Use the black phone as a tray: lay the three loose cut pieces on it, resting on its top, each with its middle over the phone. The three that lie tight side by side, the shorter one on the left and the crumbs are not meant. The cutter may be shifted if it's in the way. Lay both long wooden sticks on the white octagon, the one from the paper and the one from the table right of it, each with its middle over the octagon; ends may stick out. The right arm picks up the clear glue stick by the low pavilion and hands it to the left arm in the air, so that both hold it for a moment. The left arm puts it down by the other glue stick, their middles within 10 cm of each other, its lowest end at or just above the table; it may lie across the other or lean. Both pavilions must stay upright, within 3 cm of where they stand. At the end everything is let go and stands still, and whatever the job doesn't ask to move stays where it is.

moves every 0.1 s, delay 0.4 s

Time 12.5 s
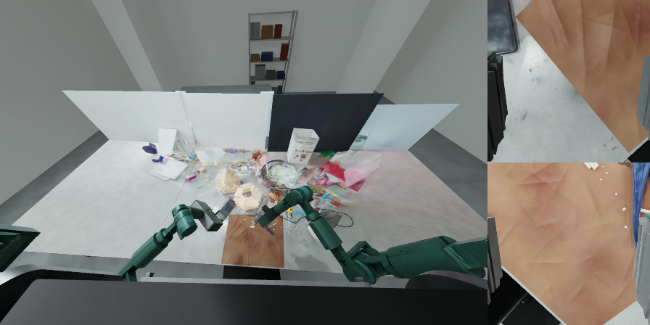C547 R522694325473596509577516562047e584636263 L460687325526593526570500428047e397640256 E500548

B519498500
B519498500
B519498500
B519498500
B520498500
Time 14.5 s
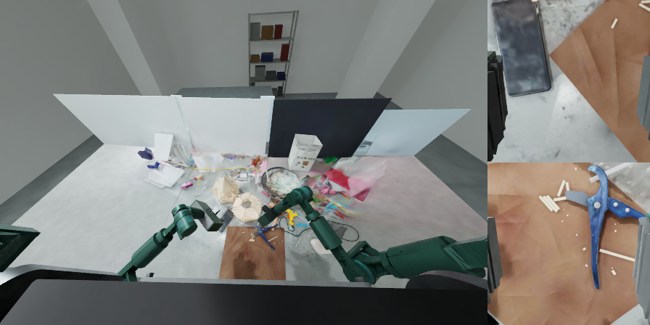C547 R516695322473596510578516561047e577637260 L455687323527593526569500428047e391642255 E500548

R500518500e501518499 L500518500e499518499
R500518500e501519499 L500518500e499518499
R500518500e501519499 L500517500e499518499
R500518500e501519499 L500518500e499518499
R500518500e500518499 L500518500e499518499
R500518500e500518499 L500518500e499518499
R500518500e501519499 L500518500e499518499
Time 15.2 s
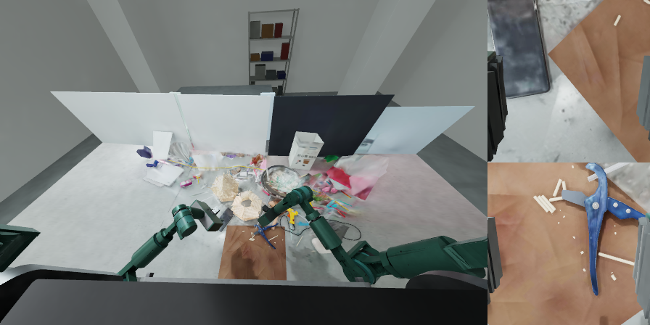C548 R518699323473596510578515561047e579640260 L456691324527593526569500427047e392644256 E500548

R500518500e501519499 L500518500e499518499
R500518500e500518499 L500518500e499518498
R500518501e500518499 L500518500e499518498
R499517500e501519499 L500518500e499518499
R500517500e501519499 L500518500e499519499
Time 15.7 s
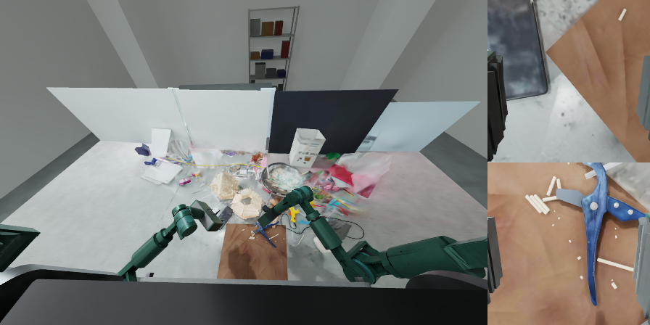C548 R524697322473596509577515562047e586638261 L462689322526593526570500429047e400642253 E500548

R500518500e501519499 L500518500e499518498
R500519500e501519499 L500518500e499518498
R500518500e501519499 L500518500e499518499
R500518500e501519499 L500518500e499518499
R500518500e501519498 L500517500e499518499
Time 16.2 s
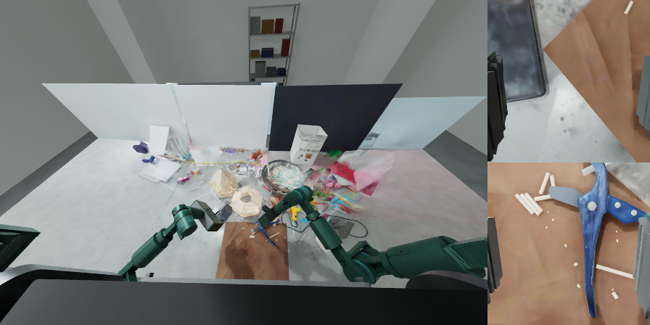C548 R517697322473596510577515562047e579639261 L455690322526593526570500428047e392643254 E500548

R500518500e500518499 L500518500e499518499
R500518500e501518499 L500518500e499518498
R500518500e501519499 L500518500e499518498
R500518500e501519499 L500518500e499518499
R500518500e501519499 L500518500e499518499
